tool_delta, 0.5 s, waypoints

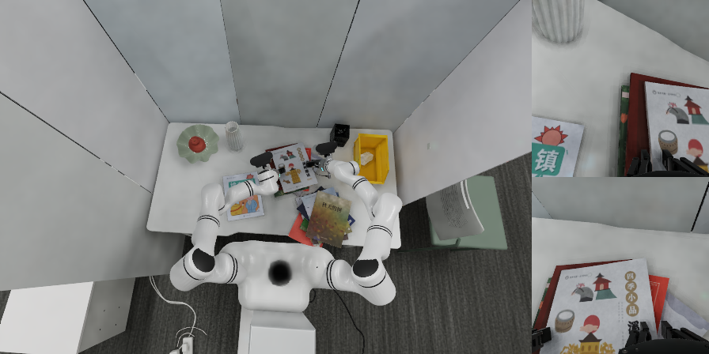R 223 1250 475, -27 87 42, 95 17 27, 19. L 60 1259 429, 16 90 41, 91 -29 29, 16. Camera 1310, 0 95 30, 100 0 0

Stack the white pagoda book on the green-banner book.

R495503505500500500500 L496496506500500500499
